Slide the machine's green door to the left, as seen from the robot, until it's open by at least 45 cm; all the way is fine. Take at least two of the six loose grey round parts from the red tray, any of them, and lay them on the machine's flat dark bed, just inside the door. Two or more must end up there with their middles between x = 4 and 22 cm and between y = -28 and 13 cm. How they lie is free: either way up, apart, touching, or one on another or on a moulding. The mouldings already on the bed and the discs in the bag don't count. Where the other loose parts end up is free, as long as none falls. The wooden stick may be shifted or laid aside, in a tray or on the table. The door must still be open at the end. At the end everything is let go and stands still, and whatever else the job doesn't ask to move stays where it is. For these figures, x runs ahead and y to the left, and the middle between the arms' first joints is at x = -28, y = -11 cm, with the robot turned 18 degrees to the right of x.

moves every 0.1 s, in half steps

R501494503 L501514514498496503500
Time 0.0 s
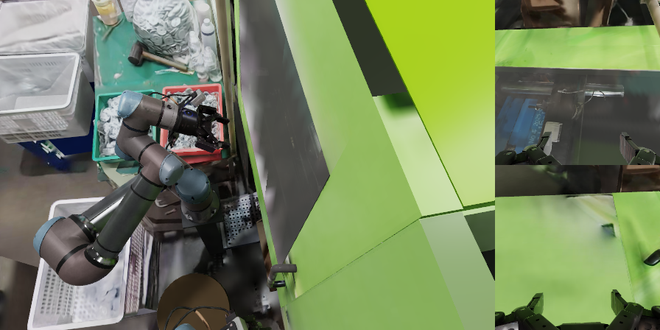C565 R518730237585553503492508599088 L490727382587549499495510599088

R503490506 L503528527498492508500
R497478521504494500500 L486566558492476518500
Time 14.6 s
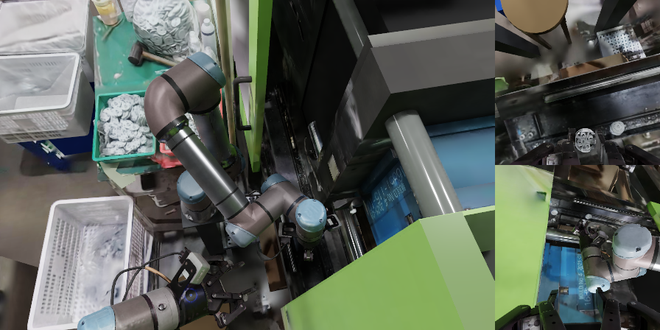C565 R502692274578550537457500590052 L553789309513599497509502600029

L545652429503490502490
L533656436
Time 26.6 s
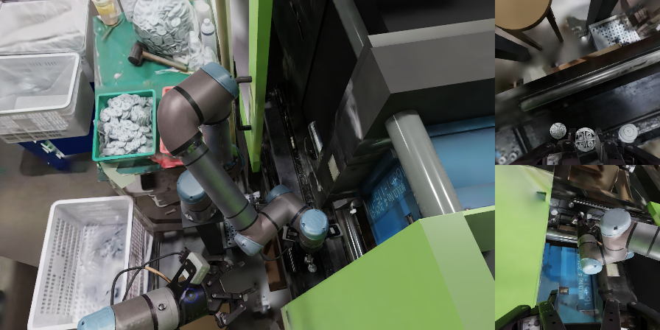C565 R502692274578550537457500590052 L557806311513599498520499598028

L510600494
L508576498
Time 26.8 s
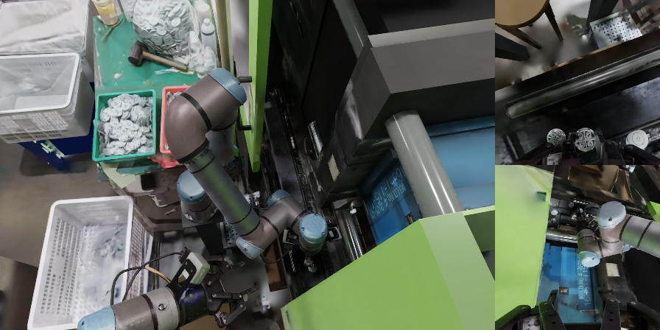C565 R502692274578550537457500590052 L557813310513599498520499598028

L505548498
L503528499
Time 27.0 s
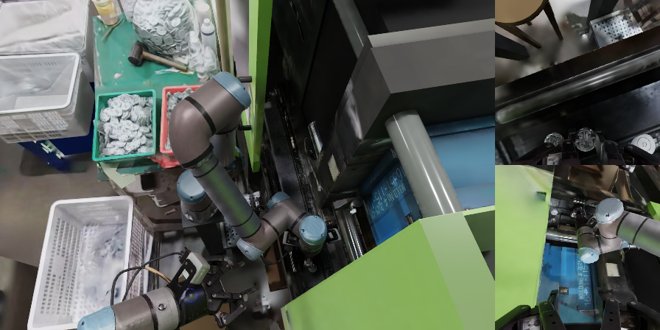C565 R502692274578550537457500590052 L558816310513599498520499598028

L503514499
L500506500
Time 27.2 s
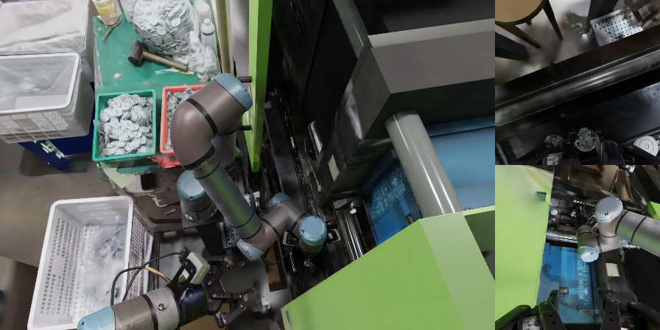C565 R502692274578550537457500590052 L558818310513599498520499598028

hold
hold
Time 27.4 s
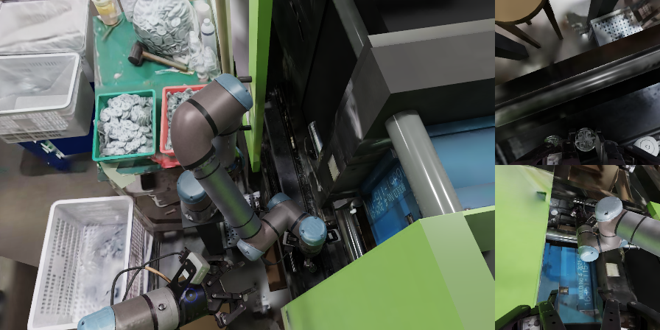C565 R502692274578550537457500590052 L558818310513599498520499598028

hold
L500498500500500500514
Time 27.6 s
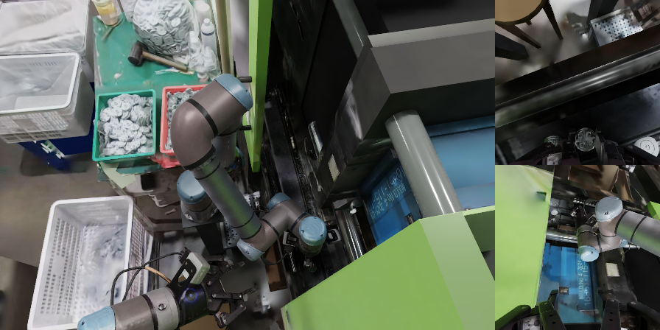C565 R502692274578550537457500590052 L558818310513599498520499598028

L500498500500500500514
L498482499500500500514
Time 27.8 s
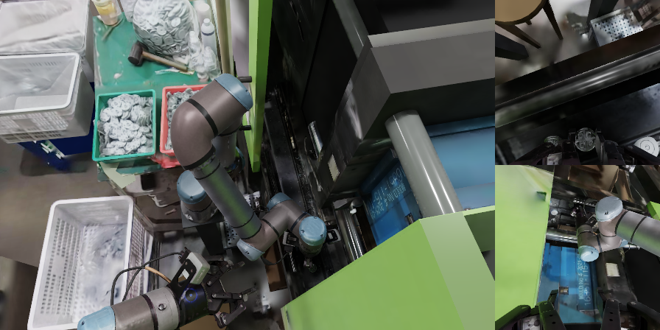C565 R502692274578550537457500590052 L558818310513599498520499598028

L497466501500500500514
L491422500500500500513
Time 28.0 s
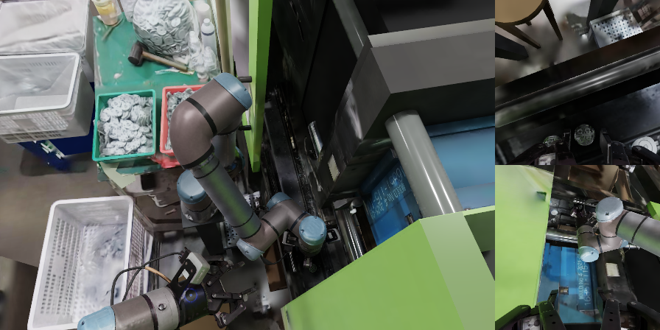C565 R502692274578550537457500590052 L558817310512599499520499598042

L487382499
L479350500500500500505
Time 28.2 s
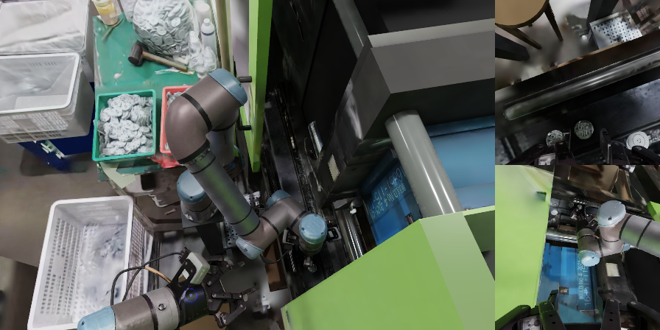C565 R502692274578550537457500590052 L557811310512599499520499598042

L474328501500500500505
L468342500500500500521
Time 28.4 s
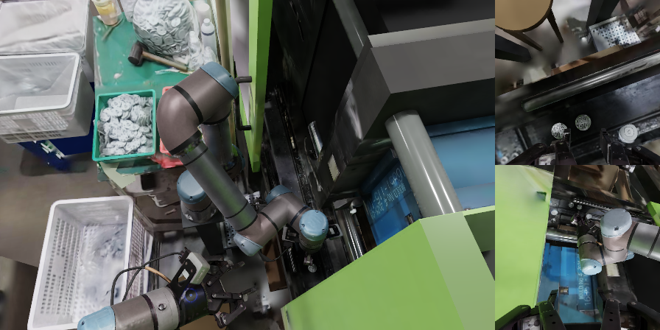C565 R502692274578550537457500590052 L555801310512599499520499598043

L464360498500500500521
L464390498500500500530
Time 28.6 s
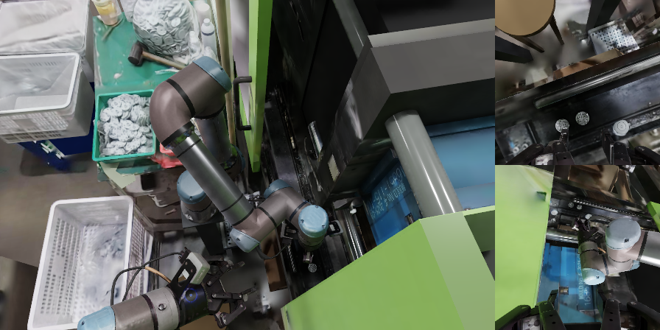C565 R502692274578550537457500590052 L553792310512599499520499598051

L465414497500500500528
L476442498498500499519
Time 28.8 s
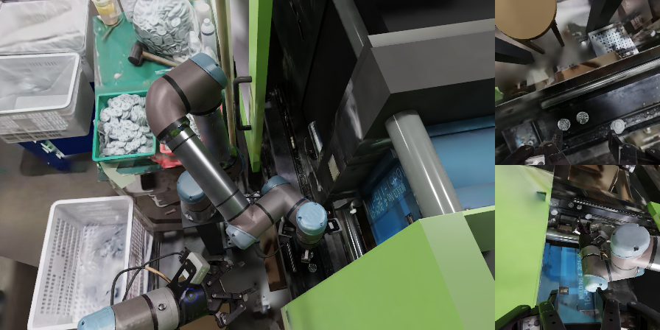C565 R502692274578550537457500590052 L551787310512599499520499598066

L483464497498500499512
L492480498498500499505
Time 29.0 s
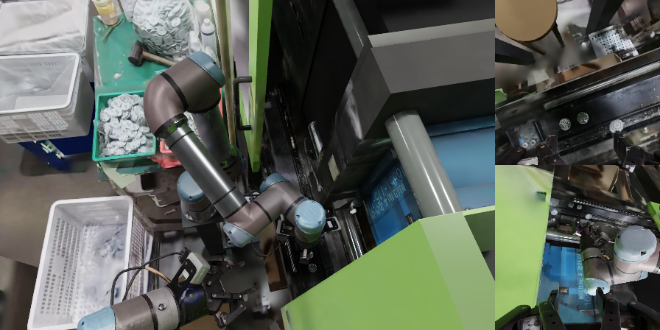C565 R502692274578550537457500590052 L550784310512599499520499598075

L497490498
L499494497
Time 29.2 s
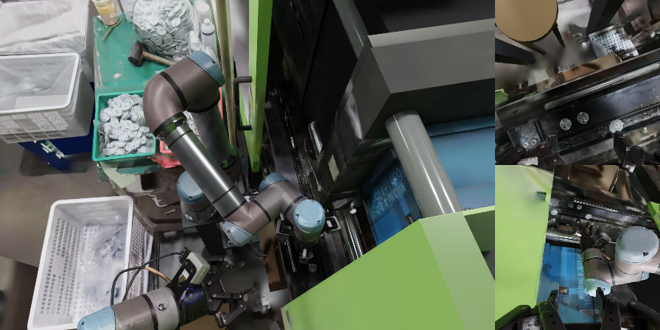C565 R502692274578550537457500590052 L550784310512599498520499598075

L499496497
L499496497
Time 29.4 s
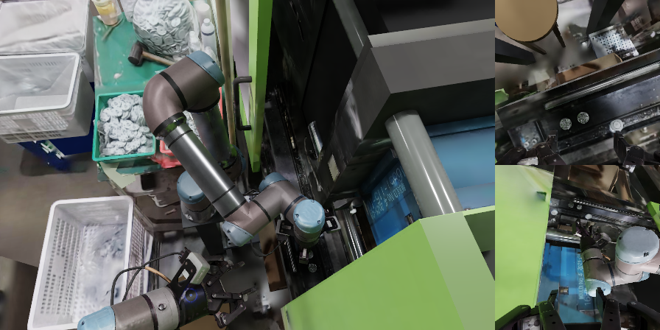C565 R502692274578550537457500590052 L550783310513599498520499598075

hold
hold
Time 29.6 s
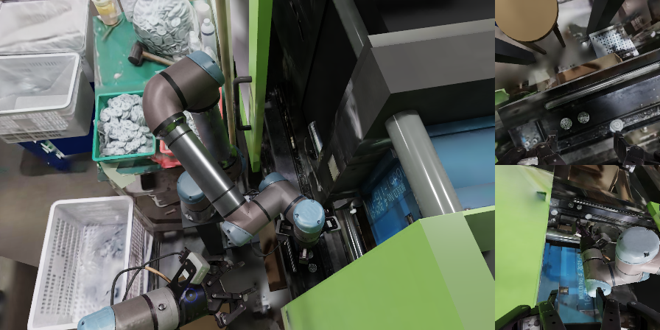C565 R502692274578550537457500590052 L550783310513599498520499598075

hold
hold
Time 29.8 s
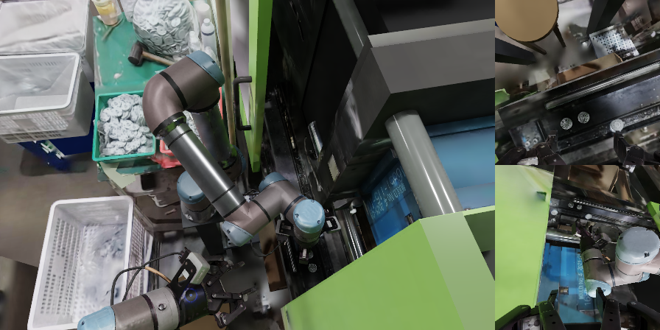C565 R502692274578550537457500590052 L550783310513599498520499598075

hold
hold
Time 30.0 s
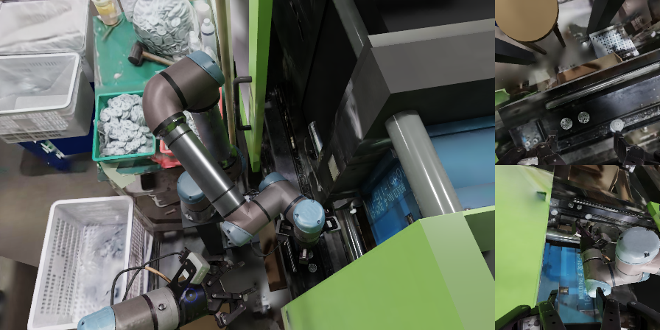C565 R502692274578550537457500590052 L550783310513599498520499598075

hold
hold
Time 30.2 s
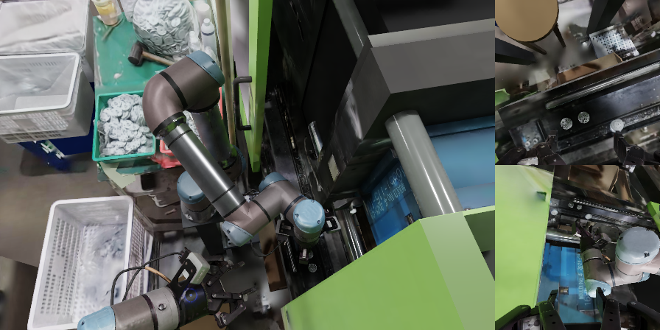C565 R502692274578550537457500590052 L550783310513599498520499598075

hold
hold
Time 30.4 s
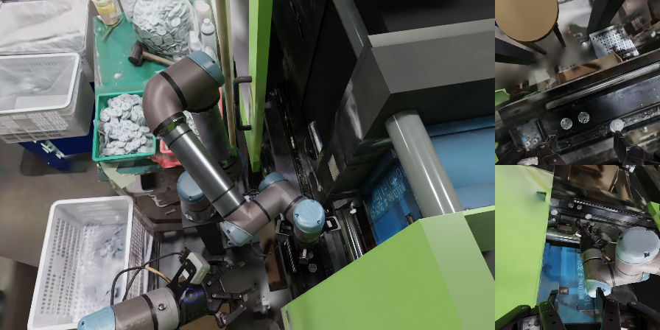C565 R502692274578550537457500590052 L550783310513599498520499598075

hold
hold
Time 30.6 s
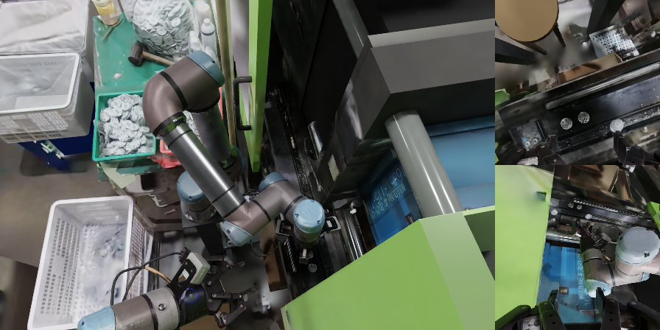C565 R502692274578550537457500590052 L550783310513599498520499598075

hold
hold
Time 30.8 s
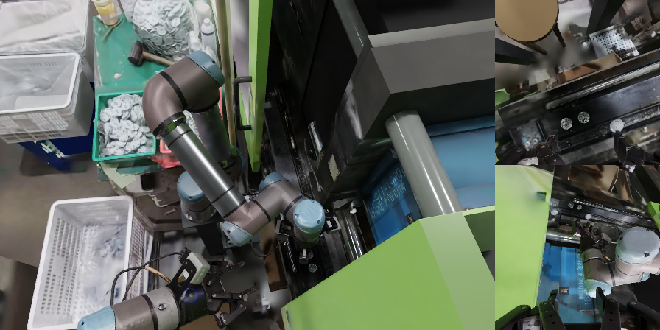C565 R502692274578550537457500590052 L550783310513599498520499598075

done
